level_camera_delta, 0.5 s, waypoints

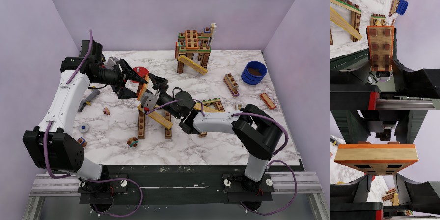R -72 609 460, -80 -16 58, 45 -79 41, 63. L -92 569 406, 79 57 23, 45 -79 41, 63. Camera 848, 0 88 48, 100 0 0

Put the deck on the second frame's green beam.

R500500500500500500518 L499501501500500501459
